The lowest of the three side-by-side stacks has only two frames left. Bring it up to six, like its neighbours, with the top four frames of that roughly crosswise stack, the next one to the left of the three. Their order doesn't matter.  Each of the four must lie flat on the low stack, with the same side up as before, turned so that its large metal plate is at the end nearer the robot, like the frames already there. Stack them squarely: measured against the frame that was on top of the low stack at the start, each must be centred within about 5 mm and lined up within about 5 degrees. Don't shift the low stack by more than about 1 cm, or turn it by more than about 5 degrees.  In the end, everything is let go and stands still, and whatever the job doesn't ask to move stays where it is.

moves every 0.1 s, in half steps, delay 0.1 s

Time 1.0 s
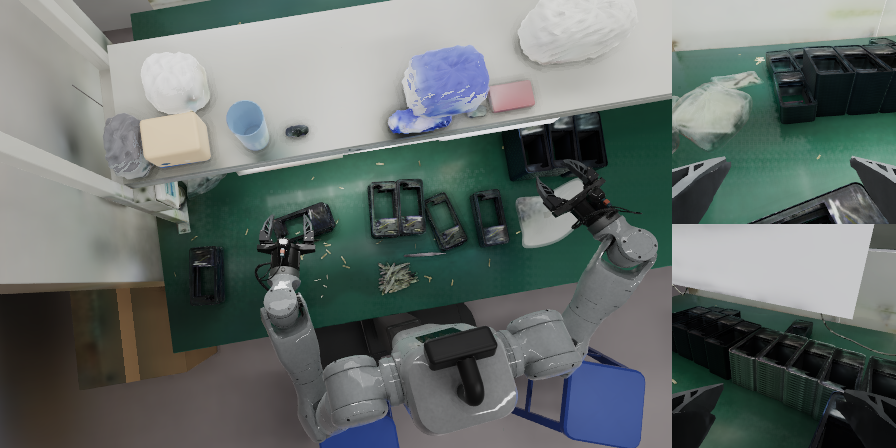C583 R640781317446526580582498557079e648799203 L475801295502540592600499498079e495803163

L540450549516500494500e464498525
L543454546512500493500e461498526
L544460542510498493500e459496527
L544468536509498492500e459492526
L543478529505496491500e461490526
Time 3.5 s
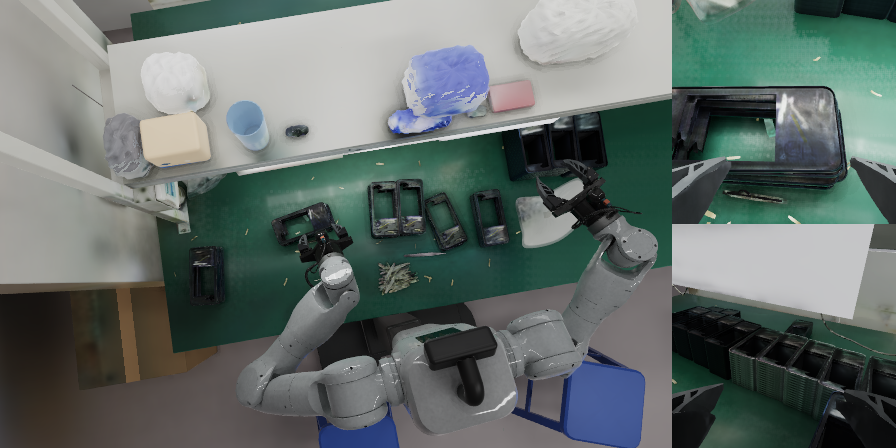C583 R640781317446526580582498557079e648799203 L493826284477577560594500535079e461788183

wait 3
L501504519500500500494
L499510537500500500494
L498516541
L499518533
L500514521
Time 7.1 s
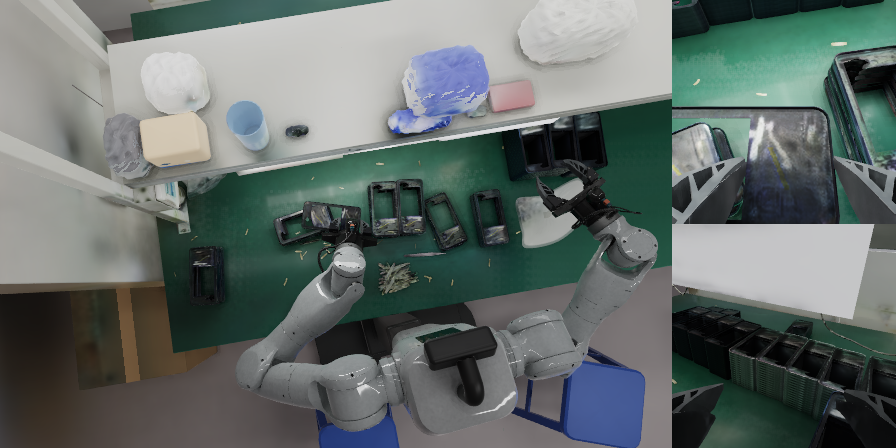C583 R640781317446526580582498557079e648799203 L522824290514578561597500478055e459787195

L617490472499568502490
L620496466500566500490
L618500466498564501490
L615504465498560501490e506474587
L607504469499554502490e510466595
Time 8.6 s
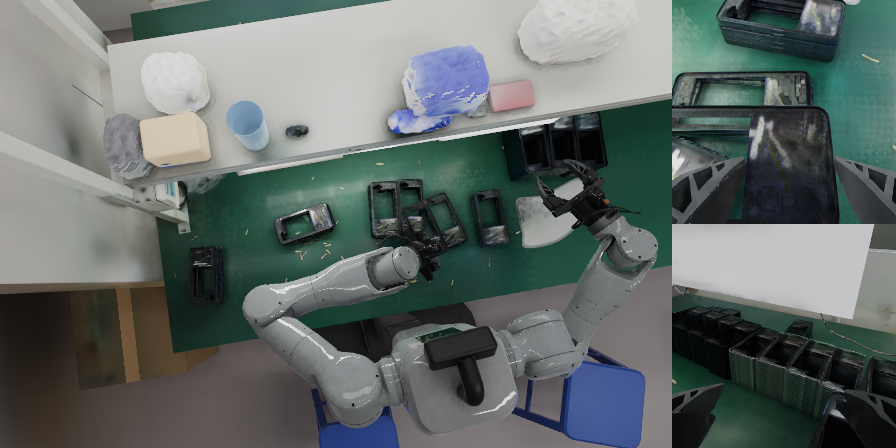C583 R640781317446526580582498557079e648799203 L575826271556579524540500408055e466777230

hold
L526500512
L551498523
L567498528
L567504528500502500490e557488562
L547506516e536470554
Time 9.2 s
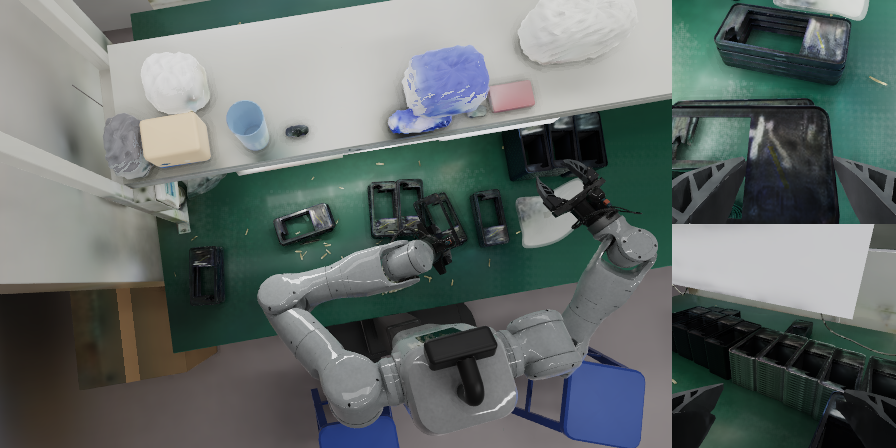C583 R640781317446526580582498557079e648799203 L588826275557579523539499408055e474779237

L533512522
L540518520
L532522511e530480532
L517526505e514470529
L500536506
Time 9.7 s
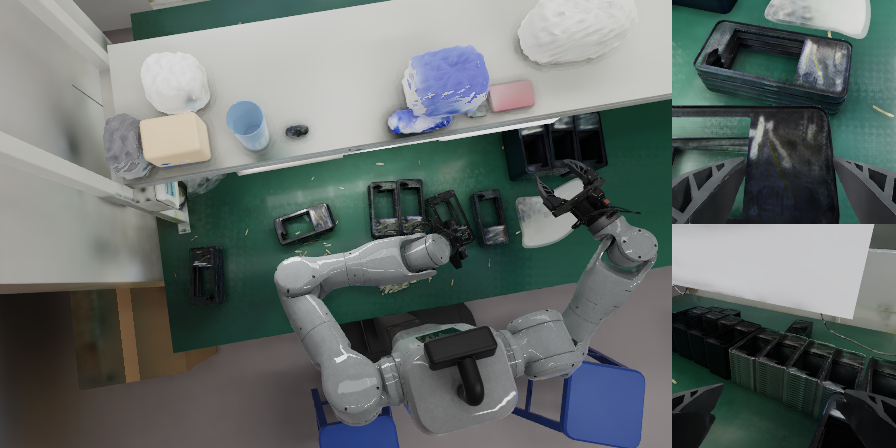C583 R640781317446526580582498557079e648799203 L596830279556579524539500408055e482775246

L498536501
L498532499
L501522496e506482514
L500520494e504478516
L494516500
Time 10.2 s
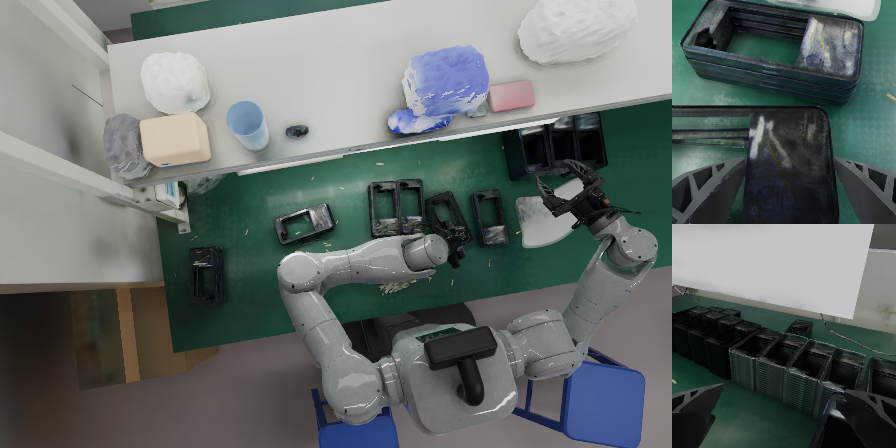C583 R640781317446526580582498557079e648799203 L596837279556579524539500408055e483772248

L496516501
L498512499
L498512499
L501508498e504488507
L499508496e504486509
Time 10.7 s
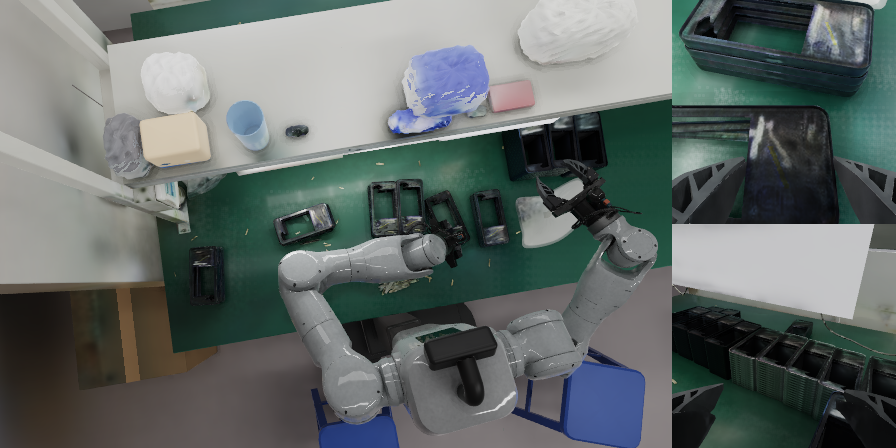C583 R640781317446526580582498557079e648799203 L596840279556580523539500408055e483771249

L494508500
L494508500
L496504501
hold
hold
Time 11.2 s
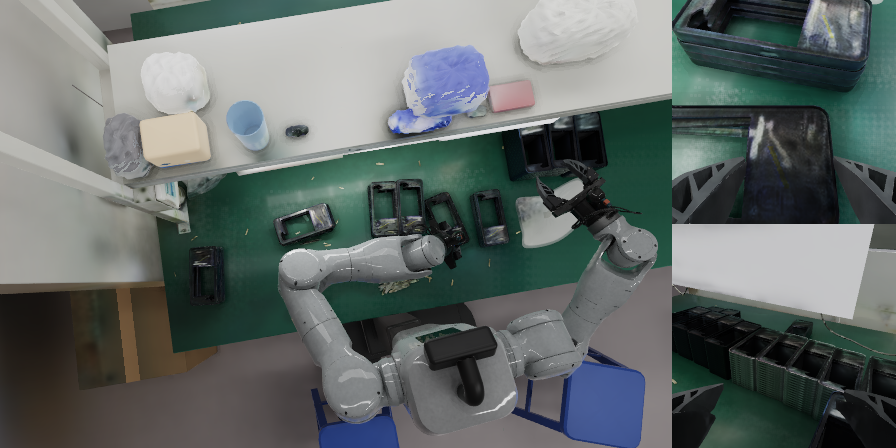C583 R640781317446526580582498557079e648799203 L595841279556579524538500408055e483769250

hold
hold
L498502501499500502519
L498502501499500502519
L502498501500500500512
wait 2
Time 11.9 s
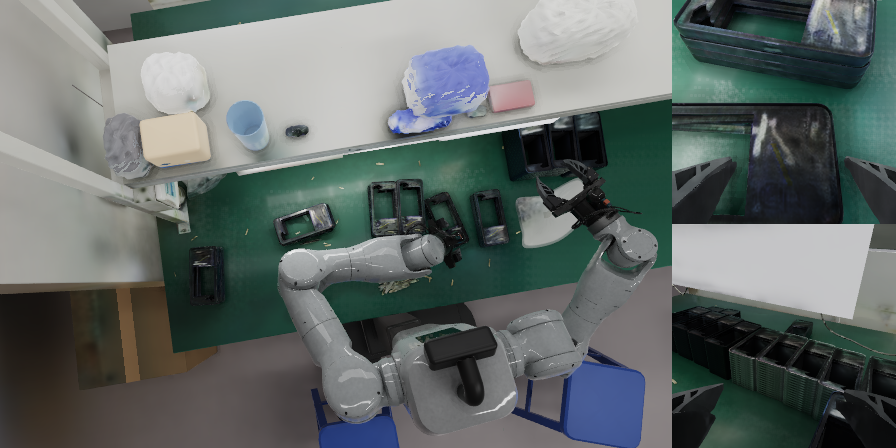C583 R640781317446526580582498557079e648799203 L595841279555580524539500408071e481769249

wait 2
L488470505500496500500
L476440512500490500500
L455432518502480499500
L437440515502472499500
L416454511501464498500
L404462507501458498500e435490452
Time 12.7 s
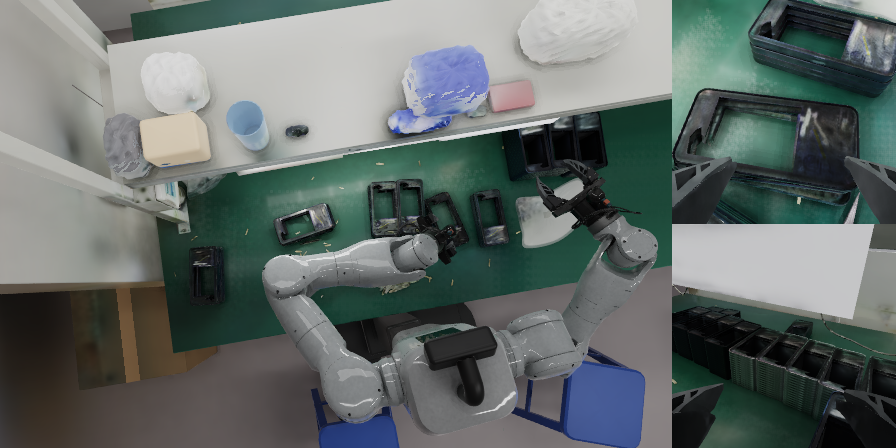C583 R640781317446526580582498557079e648799203 L580827284548580536558502419071e471766243

L389476503501450498500e433494439
L379480506502448499500
L372490502501444496500
L366496500499442496500
L366504496499442498500
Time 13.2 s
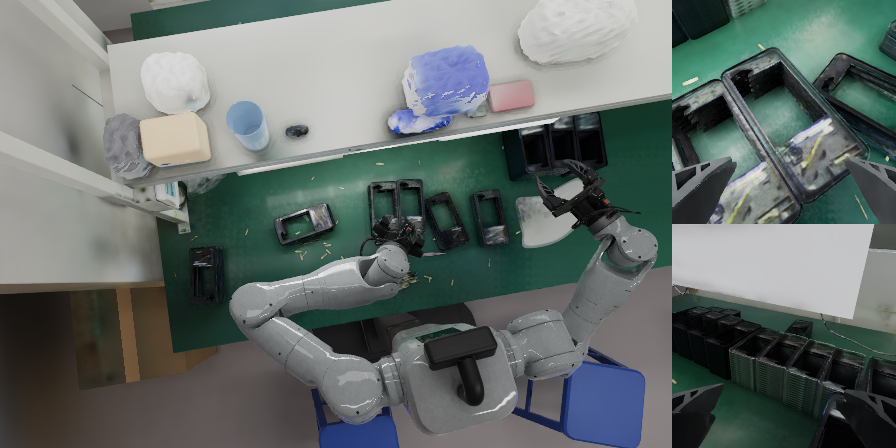C583 R640781317446526580582498557079e648799203 L547821288525578558590502457071e456764227

L363508497501440498500
L369516493499442498500e470504425
L371518493499444498500e476504433
L380522490499448498500
L389524486498452499500
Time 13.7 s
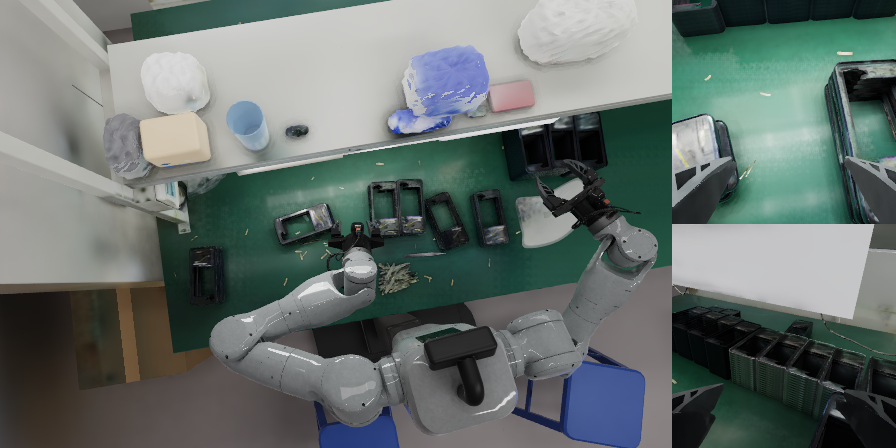C583 R640781317446526580582498557079e648799203 L512823289494576565600501509071e448763210

L405528485498460499500
L415530483498468499500
L438530478498478499500
L458528473498484499500
L481522480498492499500
